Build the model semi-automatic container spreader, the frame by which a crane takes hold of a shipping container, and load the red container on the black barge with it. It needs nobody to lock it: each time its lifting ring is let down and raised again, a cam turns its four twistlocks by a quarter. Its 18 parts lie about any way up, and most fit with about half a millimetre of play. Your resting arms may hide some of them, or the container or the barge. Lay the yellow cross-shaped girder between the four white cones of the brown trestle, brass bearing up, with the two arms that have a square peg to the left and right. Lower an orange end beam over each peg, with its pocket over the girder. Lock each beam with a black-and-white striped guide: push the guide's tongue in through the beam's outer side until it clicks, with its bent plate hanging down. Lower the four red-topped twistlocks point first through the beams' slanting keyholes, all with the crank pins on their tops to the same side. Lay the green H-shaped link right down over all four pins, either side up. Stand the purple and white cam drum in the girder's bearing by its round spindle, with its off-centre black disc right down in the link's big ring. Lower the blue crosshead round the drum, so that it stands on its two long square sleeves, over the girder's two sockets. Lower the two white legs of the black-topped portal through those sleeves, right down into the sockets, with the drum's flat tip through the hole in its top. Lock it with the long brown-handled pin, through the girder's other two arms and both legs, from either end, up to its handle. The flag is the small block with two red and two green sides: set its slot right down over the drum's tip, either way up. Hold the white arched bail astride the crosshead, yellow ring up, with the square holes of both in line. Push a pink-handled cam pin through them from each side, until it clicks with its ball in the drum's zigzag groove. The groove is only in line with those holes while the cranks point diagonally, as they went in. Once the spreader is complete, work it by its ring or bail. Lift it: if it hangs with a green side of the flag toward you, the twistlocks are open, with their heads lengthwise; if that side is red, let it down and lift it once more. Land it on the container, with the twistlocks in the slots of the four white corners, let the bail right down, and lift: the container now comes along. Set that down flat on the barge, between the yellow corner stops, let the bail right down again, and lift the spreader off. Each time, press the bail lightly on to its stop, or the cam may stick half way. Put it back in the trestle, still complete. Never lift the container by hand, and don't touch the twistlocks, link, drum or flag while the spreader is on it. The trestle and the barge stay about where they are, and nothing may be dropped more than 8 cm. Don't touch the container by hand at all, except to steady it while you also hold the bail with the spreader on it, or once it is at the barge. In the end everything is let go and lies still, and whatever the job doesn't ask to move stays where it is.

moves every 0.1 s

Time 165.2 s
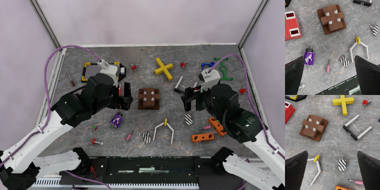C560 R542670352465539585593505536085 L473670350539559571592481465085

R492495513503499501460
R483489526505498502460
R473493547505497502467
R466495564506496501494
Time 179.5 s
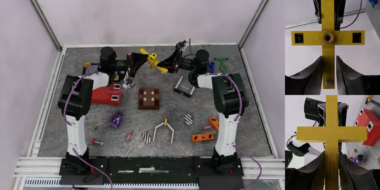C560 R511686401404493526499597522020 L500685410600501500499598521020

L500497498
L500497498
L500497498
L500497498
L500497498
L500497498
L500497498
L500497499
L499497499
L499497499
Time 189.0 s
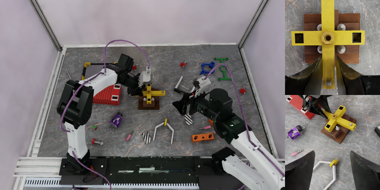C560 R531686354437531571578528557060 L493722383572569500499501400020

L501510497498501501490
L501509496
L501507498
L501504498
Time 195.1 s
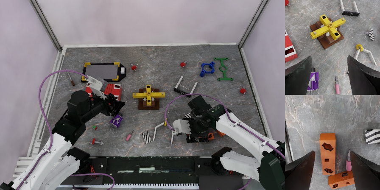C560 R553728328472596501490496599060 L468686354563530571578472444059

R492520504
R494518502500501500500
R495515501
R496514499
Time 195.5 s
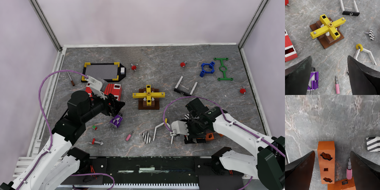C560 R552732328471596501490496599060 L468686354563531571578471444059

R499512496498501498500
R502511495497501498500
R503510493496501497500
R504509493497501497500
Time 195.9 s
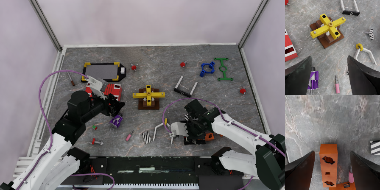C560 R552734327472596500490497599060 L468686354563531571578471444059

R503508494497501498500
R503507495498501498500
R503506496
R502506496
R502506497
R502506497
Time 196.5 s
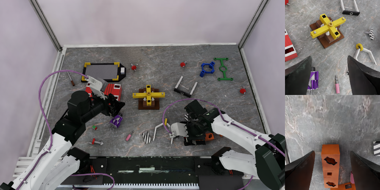C560 R552735326473596499490498599060 L468686354563531571578471444059

R502505498
R501503499
hold
hold
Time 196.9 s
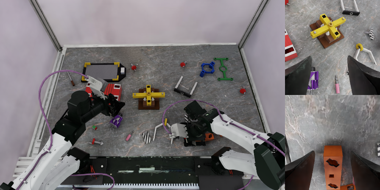C560 R552736326474596498491500600060 L468686354563531571578471444059

hold
R501500501500500499460
R501500500500500500460
R500500500500500500467
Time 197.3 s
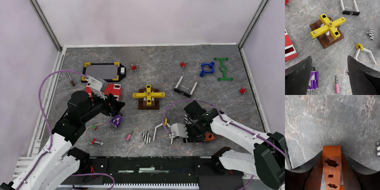C560 R552736326474597498491500600029 L468686354563531571578471444059

R500499500500500500487
R500499500500500500487
R500499500500500500487
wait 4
R505492493496500498490
R510484486493501495490
R509465490493506495490
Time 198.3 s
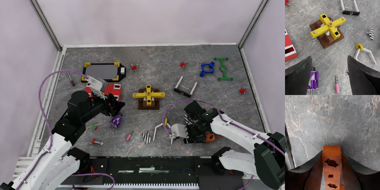C560 R554735324476597495491503600029 L468686354563531571578471444059

R505447499495510495490
R493438522499523495490
R486439538500535494490
R481451548498544493490
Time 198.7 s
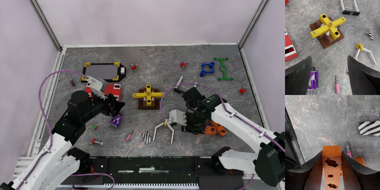C560 R549717332478598500510502599029 L468686354563531571578471444059

R479462552497548493490
R478470554498549494490
R477473556499551494490
R477478559501551495490
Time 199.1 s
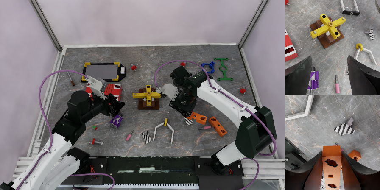C560 R540709350485599507551502586029 L468686354563531571578471444059

R476482560501552496490
R477489560502552497490
R477493560503552498490
R477499562505551499490
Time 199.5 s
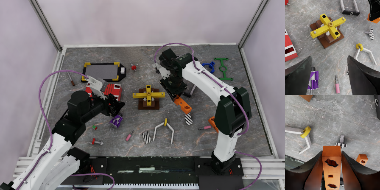C560 R529707369492599514584499554029 L468686354563531571578471444059

R477502563506551501490
R475507569510549504490
R474511573513546507490
R482512559513535507490
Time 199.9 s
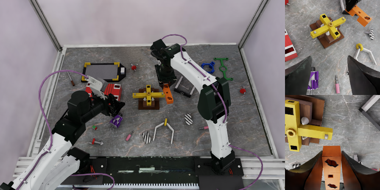C560 R520711388497597523599500514029 L468686354563531571578471444059

R487511546513524507490
R498509524509514504490
R505510511506509502490
R509509504503506500490
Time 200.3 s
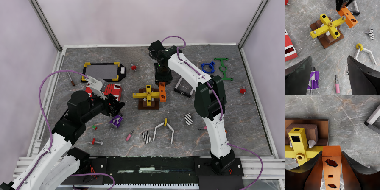C560 R518718392498597526600502501029 L468686354563531571578471444059

R508500505504504500490
R504487512507503502490
R503486512507502502490
R504487511506502502490
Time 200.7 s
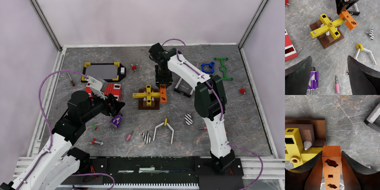C560 R518720392499597525600501500029 L468686354563531571578471444059

R504487511506502501490
R504487510506502501490
R503488506505502501490
R501490503503501501490
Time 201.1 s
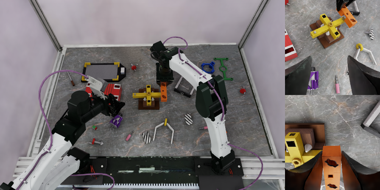C560 R519718394499596529600502498029 L468686354563531571578471444059

R500495501
hold
R500504499
R500504499
R500504499
R500503499
R500503499
R500503499
R500503499
R500503499
R500503499
R499503501499498500490
R498503502500497500490
R499506502499497500490
R499509502
R499509502498498500490
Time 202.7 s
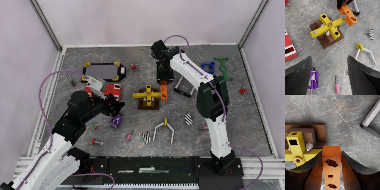C560 R519716395498595531600503498029 L468686354563531571578471444059

R498512502498498499490
R498513502498498499490
R497512502498498499490
R497510502
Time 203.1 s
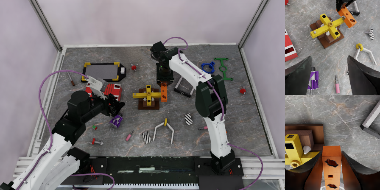C560 R520719394500596529600501497029 L468686354563531571578471444059

R497506502
R497504503
R497503503
R497503502
R497503503
R497503503
R497503503
R497502502
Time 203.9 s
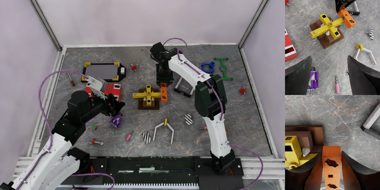C560 R520721395500596528600501498029 L468686354563531571578471444059

R497500502
R497498501
R498498501
R498498500
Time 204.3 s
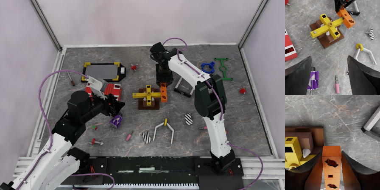C560 R519721395499596529600501499029 L468686354563531571578471444059

R498499500
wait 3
R499502500
R498505500499500499490
R497507500
R499509499498500499490
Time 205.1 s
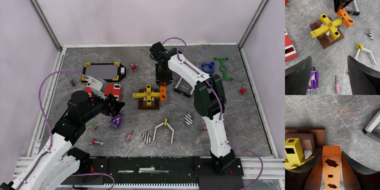C560 R519721396499596529600501499029 L468686354563531571578471444059

R501510497497500498490
R501510497497500498490
R501509497
R501509496
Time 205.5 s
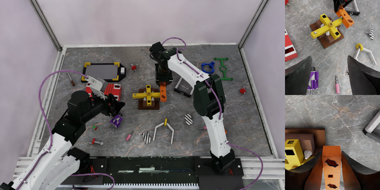C560 R519721396499596528600501499029 L468686354563531571578471444059

R501509496
R501509496
R501509496
R501509497
R501509497
R501508497
R501508497
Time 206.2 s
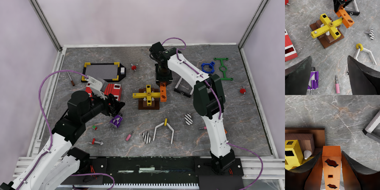C560 R519722396499596528600501500029 L468686354563531571578471444059

R501507497
R501507497
R501507497
R500506497
R500506497
R500506497
R500505497
R500506497
R500506497
R500505497
R500506497
R500506497
R500505497
R502500497
R504495498
R504493498500501500490
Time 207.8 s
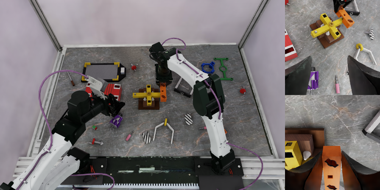C560 R519722396500596527600500500029 L468686354563531571578471444059

R503490498
R503489498
R503487498501501501490
R503487498
R503487498
R503487498
R503487498
R503487498
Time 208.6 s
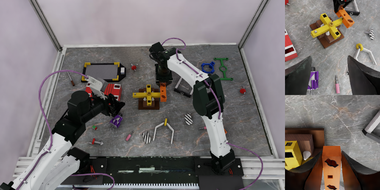C560 R519722396500596527600500500029 L468686354563531571578471444059

R503488498
R502488499
R501488500
R499488501503500502490
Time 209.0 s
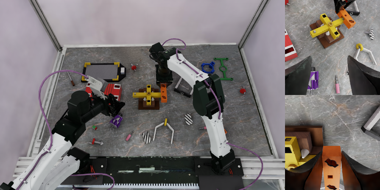C560 R520722395501597526600499499029 L468686354563531571578471444059

R499488502503500502490
R498491502503500502490
R499496502
R499502501
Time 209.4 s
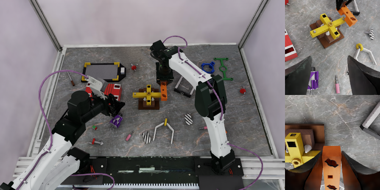C560 R519718395499596529600501499029 L468686354563531571578471444059

R499506501
R499506501
R499506501
R499505501
R499504501
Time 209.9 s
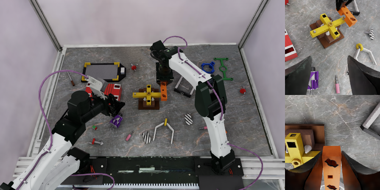C560 R519718395499596529600501499029 L468686354563531571578471444059

R500504501
R500504500
R500504500
R500503500
